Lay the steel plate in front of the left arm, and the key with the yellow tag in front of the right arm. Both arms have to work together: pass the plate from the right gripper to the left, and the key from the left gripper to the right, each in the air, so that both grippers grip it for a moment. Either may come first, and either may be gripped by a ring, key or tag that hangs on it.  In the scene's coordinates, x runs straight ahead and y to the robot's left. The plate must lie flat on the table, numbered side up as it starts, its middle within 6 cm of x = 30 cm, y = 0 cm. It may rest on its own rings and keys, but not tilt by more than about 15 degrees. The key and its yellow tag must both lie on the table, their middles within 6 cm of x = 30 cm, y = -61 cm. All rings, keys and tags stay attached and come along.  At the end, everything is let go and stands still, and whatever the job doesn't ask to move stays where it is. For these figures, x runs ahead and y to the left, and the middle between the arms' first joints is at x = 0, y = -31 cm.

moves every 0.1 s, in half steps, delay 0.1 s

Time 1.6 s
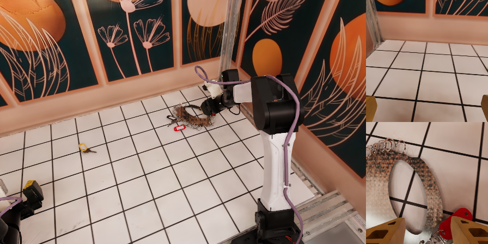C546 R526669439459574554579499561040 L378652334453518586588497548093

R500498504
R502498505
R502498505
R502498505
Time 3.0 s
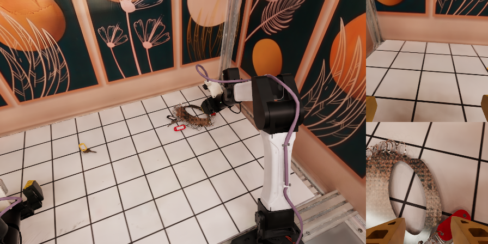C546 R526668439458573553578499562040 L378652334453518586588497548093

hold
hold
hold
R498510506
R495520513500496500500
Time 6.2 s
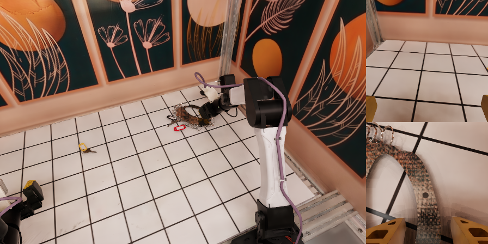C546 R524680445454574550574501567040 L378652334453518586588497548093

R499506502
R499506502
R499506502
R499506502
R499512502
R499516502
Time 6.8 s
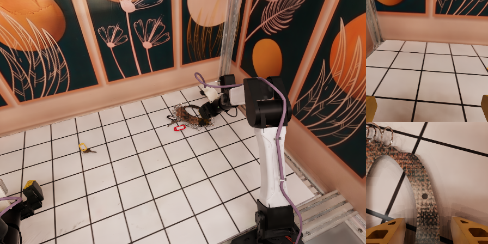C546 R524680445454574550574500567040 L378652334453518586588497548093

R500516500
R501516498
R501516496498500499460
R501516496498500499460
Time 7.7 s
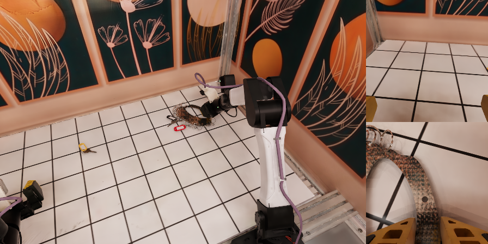C546 R524680446454573551574500567021 L378652334453519586588497548092

R487456480498494499490 L560472528481536503489
R479428472496490499490 L582452543477552508491
R461404452496482499490 L597448554471562508487
R447380443501476498490 L605464550463566507491
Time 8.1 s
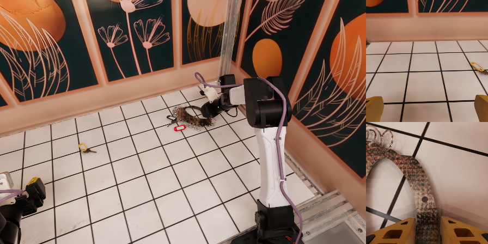C546 R524679443454576547573502569021 L387644340469523592595503531076

R414370423507460503490 L610486542457568506487
R386374401509448506490 L612494533455568506491
R373392381506438507490 L611492529457568506487
R373414366502436505490 L610488526458570507491
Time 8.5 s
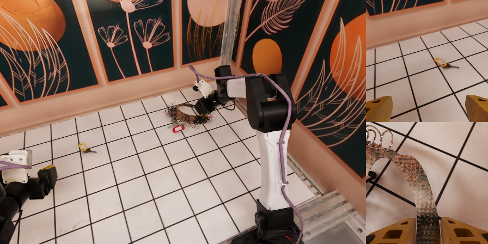C546 R511664433445574538557500582021 L402639348497539592600509499059

R380428358500436504490 L619496532457570506490
R385434355499438504490 L629508532455570506494
R385434355500436504490 L636516530455570506492
R385436355500436506490 L632518526457568505495
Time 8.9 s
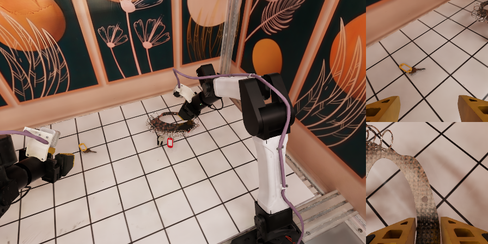C546 R493660415437575519529501596021 L420636356524555580593510465047

R385440355500436506490 L613518519462562504494
R386438358502436507490 L601516512464556503500
R386436364503438510490 L577514501471544502500
R388438365503438510490 L562510495476536501500
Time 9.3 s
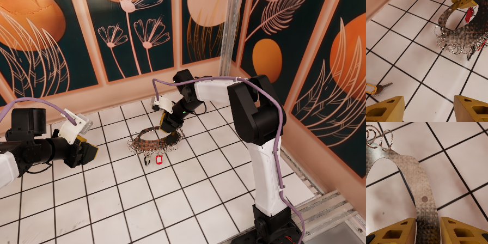C546 R477658397435576499501502600021 L434638363540566564581506442042

R401450375499444508490 L541508484483524500500
R415464384496448505490 L526504484488516497500
R440484407492460503490 L517502483491510496500
R461494424489470500490 L515498489493508495500
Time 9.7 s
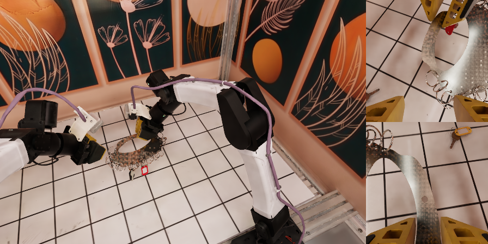C546 R460651382434574484473496596021 L438640362544571555576504435042

R481494445490482498490 L516496493495508496500
R491488462491488501490 L515494495495508496500
R495484470491492501490 L515494495497508497500
R496484473493494502490 L515494495497508497500
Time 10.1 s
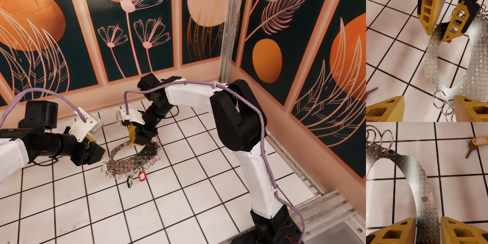C546 R457652377437574478465497594021 L438640362544571554576503435042

R496486473491494501490 L515494495498508495500
R496486473491496501490 L515494495498508495500
R496486473491496501490 L515494495498508495500
R493486474492496503490 L514494497497508497500
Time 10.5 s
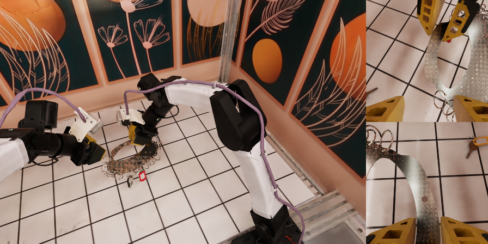C546 R457652377437574478464497593021 L438640362545571554575503434042

R493486474492496503490 L514494497497508497500
R496486473491496501490 L512496496497506497500
R497488471491496501490 L512496496497506497500
R497488471491496501490 L510498496497504497500
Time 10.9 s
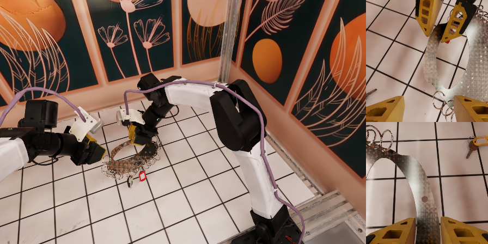C546 R457652377437574478464497593021 L439639361546571554575503433042

R496486473491496501490 L510498496497504497500
R496488473491496501490 L510498497497504497500
R496486473491496501490 L510498497497504497500
R496486473490496503490 L510498497497504497500
R495486474492496503490 L512498498497504497500
R495486474492496503490 L510498497497504497500
R496486473491496501490 L510498497
R497488471491496501490 L510496497
R496488473491496501490 L507496498
R496486473491496501490 L507496498
R496486473491496501490 L507496498
R496486473491496501490 L507496498
R495486474493496502490 L507496498
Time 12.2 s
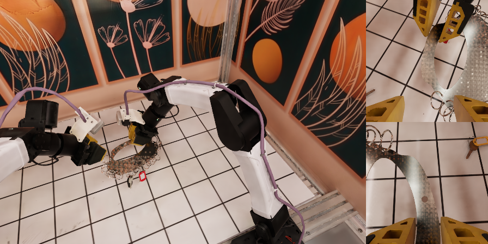C546 R457652377437574478464497593021 L439640361546571553574502433042

R495486474493496502490 L506498500
R495486474493496502490 L506498500
R496486473491496501490 L504498500
R496486473491496501490 L504498500
R495486474493496502490 L505498498
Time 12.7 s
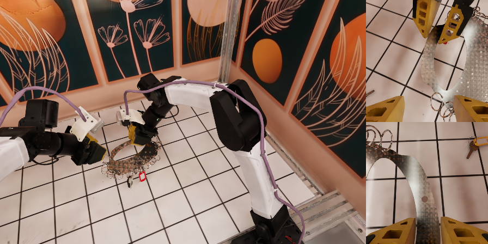C546 R457652376437574477464498593021 L439639361547571553574501433042

R495486479493496502490 L505500498
R495486479493496502490 L504500500
R495486481493496502490 L504500500
R495486481495496502490 L504498500
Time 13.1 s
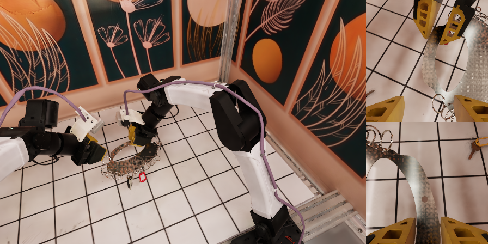C546 R457652376437574477464498593021 L439639361547571553574501433042

R495488481495496502490 L504498500
R497490481495496502490 L504500500
R497490481495496502490 L504498500
R497492486 L512510507
R498494488497498503490 L518520514501500496500
R498496493497500501490 L529538529505498493500
R500498496 L537550543510494491500
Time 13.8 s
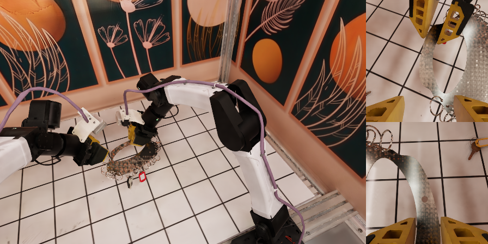C546 R457652376437574477464498593021 L441641362548571552573501432042

R500498494 L534562544510492491500
R500498494 L529564542509490493500
R499498491 L516550536509490495500
R499498491 L507540531510490497500
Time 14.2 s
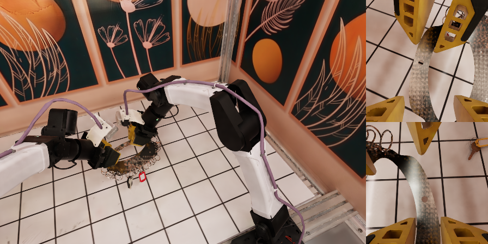C546 R457652376437574477464498593021 L448651366551568553573498432042

R499498491 L499524523509490499500
R499498491 L496518516506492500500
R499496491 L491516512504492501500
R499496491 L493516508502492501500
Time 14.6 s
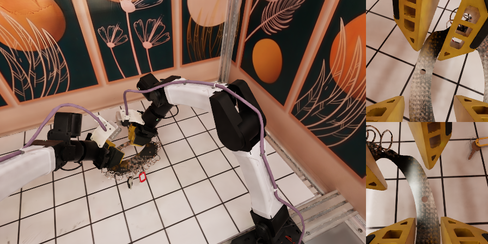C546 R457652376437574477464498593021 L449652368551566555574500432042

R498496493 L491518507502492501500
R498496493 L491518505501492503500
R498496493 L492518503499492502500
R498496493 L492518503499492502500
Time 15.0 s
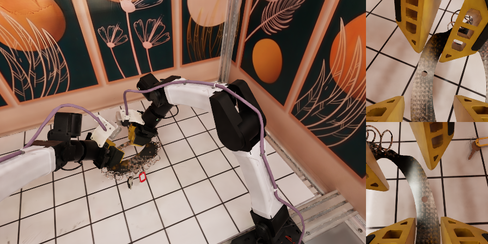C546 R457652376437574477464498593021 L449652369551566556574500433042

R498496493 L492518503499492502500
R500496494 L492518503499492502500
R500496496 L492518503499494502500
R499496497 L492518503499494502500
R499496497 L492518503501494503500
R499496497 L492518503499494502500
R499496497 L492518503499494502500
R499496497 L492518503499494502500
R499496497 L492518503499494502500
R499496497 L492518503499494502500
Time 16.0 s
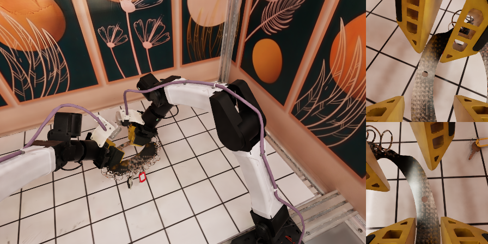C546 R457652376437574477464498593021 L449652369551565556574500433042

R499496497 L493518502499494502500
R499496497 L491518501499494502500
R499494497 L492516499497496503500
R499494497 L494514498
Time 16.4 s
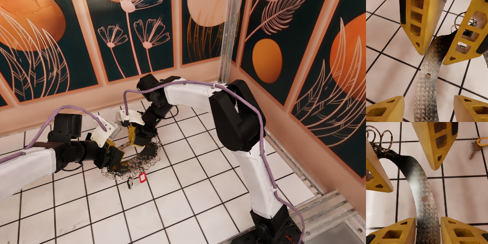C546 R457652376437574476464499593021 L449652370550564558575501434042

R499494497 L493514497497496503500
R498494499 L493514497497496503500
R498494499 L493514497
R498494499 L493514495
R498494499 L495514496
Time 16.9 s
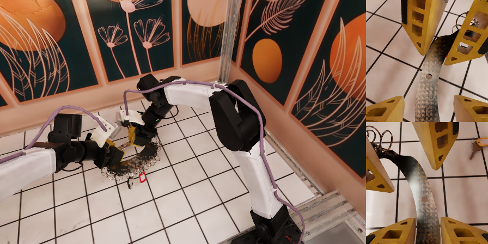C546 R457652376437574476464499593021 L449653370550564558575501434042

R499494497 L497510497497498503460
R498492499 L499506497497498503460
R500494500 L499506497497500503479
R498494499 L499506497497500503479
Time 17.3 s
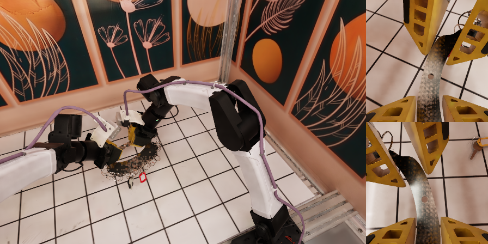C546 R457652376437574476463499593021 L448653370549565558576501435021

R498494499 L499506497497500503479
R498494499 L499506497
R498494499 L499506497
R500494500 L499504497
R500494500 L500504496
R500494500 L501504496
R500494500 L501504496
R498494499 L500504496
R498494499 L501504496
R500494500 L501504496
R500494500 L500504496
R498494499 L500504496
R500494500 L500504496
R500494500 L500504496
R500494500 L501504496
R500494500 L501504496
R500494500 L501504496
R498494499 L501504496
R498494499 L500504496
R500494500 L500504496
R500494500 L500504496
R498494499 L500504496
R498494499 L501504496
R500494500502500501519 L501504498
R500494500502500501519
R500494500502500501516
R503500503 L502482505506502496490
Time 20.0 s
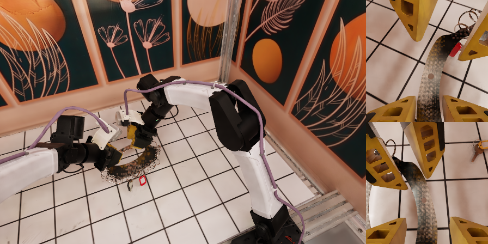C546 R456651375436572474463501593039 L447658368546571554577499436021

R504502506506502496500 L506462513513502494490
R504502506506502496500 L507460514516502493490
R510488508506502496500 L507460514516502493490
R513472510506502496500 L507460514514502493490
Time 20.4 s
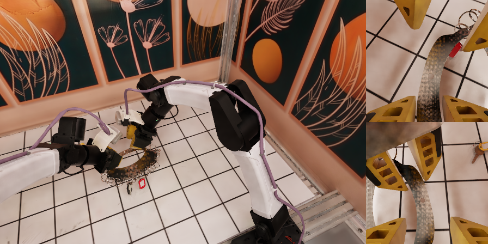C546 R456651375436572474463501593039 L447659367546571554577499436021

R539452520506502496500 L507460514514502493490
R564440523506502496500 L507460514516502493490
R590448529506500496505 L486462497516502493490
R604460535506500496505 L467464480516502493490
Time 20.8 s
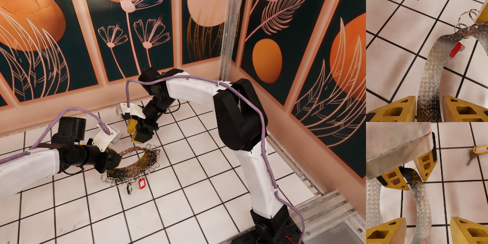C546 R459645377435572474464500593040 L447659367546571554577499436021

R589478525506498496500 L429468446516500493490
R570492513505496493500 L400456426518500492490
R543498500504494495500 L385442416525500491490
R527500496504494495500 L390440413525504491490
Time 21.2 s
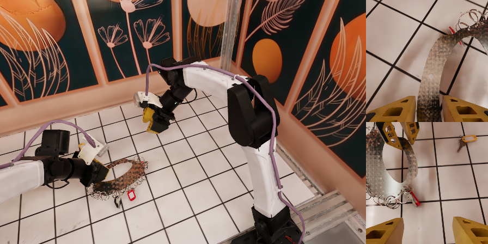C546 R471640382435572476465500594043 L431663355542573554580498440021

R520498497504494495500 L401454403523508492490
R518498498506496496500 L405466398519512490490
R516500502506498496500 L408476395516512491490
R516504502504498495500 L409480393516514491490
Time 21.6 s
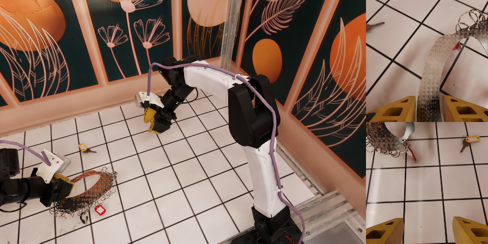C546 R472640382435572475464500593043 L412661342539572557583499444021

R518504503504498495500 L418494407516514491490
R516504502504500495500 L428508422517516490490
R516504502504500495500 L443528449517518490490
R516504504504500495500 L448546473513516488490
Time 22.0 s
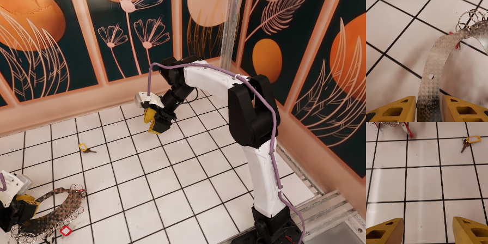C546 R472640381435572474463500593043 L391667327539571558583500444021

R517504505504500495500 L448540495516514491490
R518504503504500495500 L444532506519510495490
R516504502504500495500 L456518508521508495490
R516504504504500495500 L468510509519506495490
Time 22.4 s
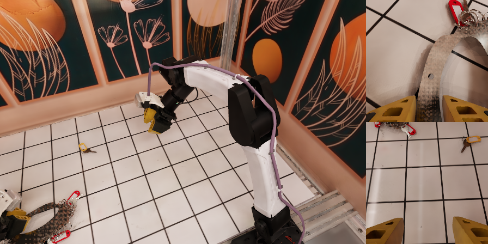C546 R472640381435572474463500593043 L382678324543571556580498441021

R517504505504500495500 L475504509519504495490
R517504505504500495500 L470508510516504498490
R516504502504500495500 L474506507515502500490
R517504505504500495500 L476502506511502504490
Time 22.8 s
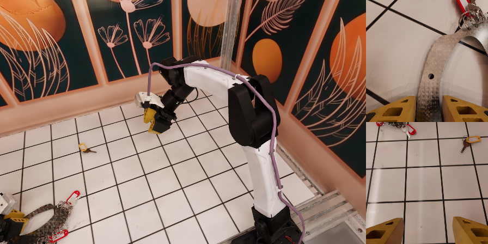C546 R472640381435571474463500593043 L380680325548566558579497439021

R517504505504500495500 L482502502509500506490
R517504505504500495500 L485502500507500505490
R518504503504500495500 L485502500507500505519
R517504505504500495500 L485502500507500505519
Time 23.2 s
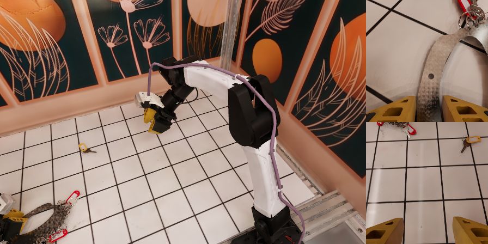C546 R472640381435571474463500593043 L380680325548566559579497439022

R516504502504500495500 L485502500507500505516
R514504501504500495500 L483504500505498504500
R513504501504500495500 L485502500505498504500
R513504501504500495500 L485502500505496504500
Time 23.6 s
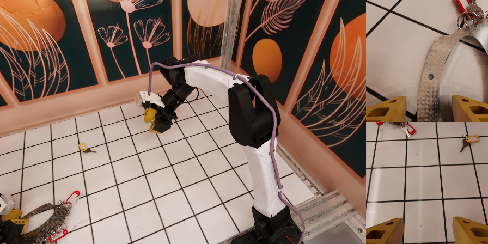C546 R472640382435571475464500593043 L380680325548565559578498438038

R513504501504500495500 L485502500505496504500
R513504501504500495500 L485504500503496503500
R513504501504500495500 L485504500503496503500
R513506501504500495500 L485502500503496503500
R513508501502500494500 L485502500503496503500
R511512500500500494500 L485502500503496503500
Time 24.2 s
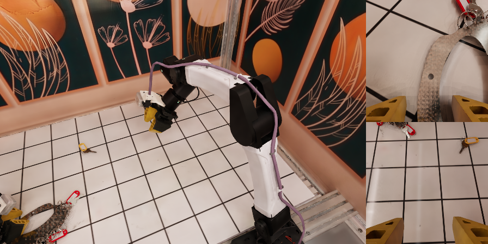C546 R472638382434571475463498593043 L380680325548565559578498438038

R511514500500500494500 L485502500503496503500
R509514499500500494500 L485502500503496503500
R508514501500502494500 L485502500
R508514501500502494500 L487502501
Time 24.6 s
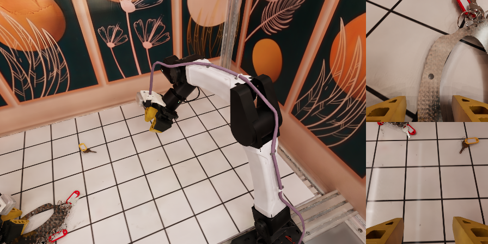C546 R473638382434571475463498593043 L379680325547565559579499438038

R508514501500502494500 L491502501
R508514501500502494500 L495502502
R508514501500502494500 L497502501
R508514501500502494500
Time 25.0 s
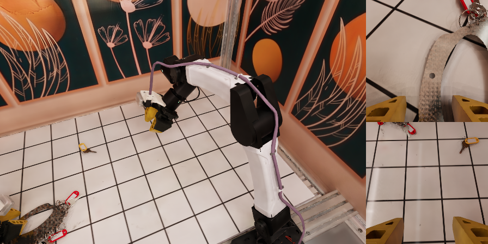C546 R473639382435572475463498593043 L378680325546565560579499439038

R506512502500502494500
R504508501
R502504501
hold
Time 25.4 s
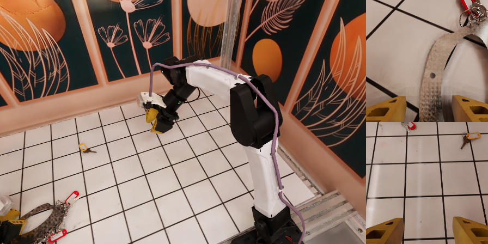C546 R474640382436573476463498593043 L378680325546565560579500439038

hold
hold
hold
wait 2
L499484497501500498511
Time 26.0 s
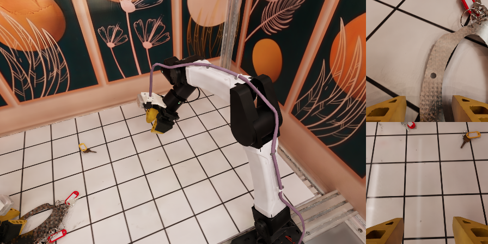C546 R474640382436573476463498593043 L378680325546565560579500439038

L496464494501500498511
L498428495501500498505
L503394497
L525390529493480495500
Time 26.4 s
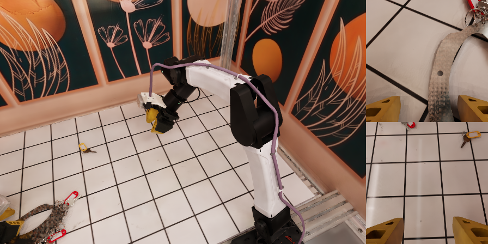C546 R474640382437573476463498593043 L374677326544566561580501440049

L544400558489456496500
L562428587482436491500
L566456606481424488500
L548470618480414490500
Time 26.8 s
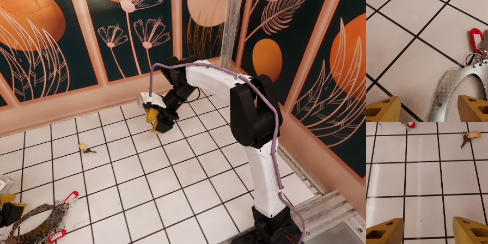C546 R474640382437573476463498593043 L381668334533571562589499454049

L532468620483406495500
L525462622486402499500
L519454626489402500500
L515456631490400503500
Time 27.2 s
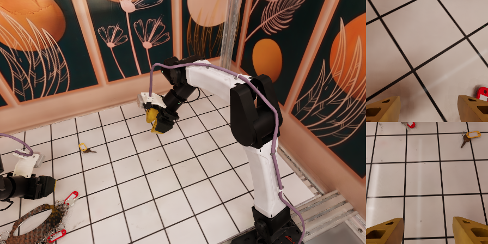C546 R474640382437573476463499593043 L392667354508581558600495494049

L517470621488400502500
L527490610483404500500
L534506599479408498500
L533520584477416497500
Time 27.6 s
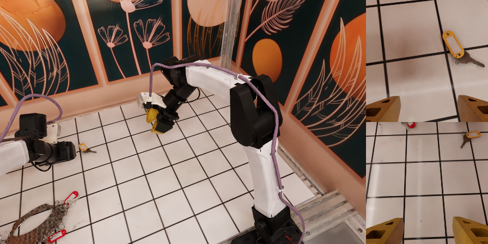C546 R474640382437573476463499593043 L398665376487583554595496529049

L532528565477424499500
L522522532478438500500
L515514510480450503500
L508502484483468504500
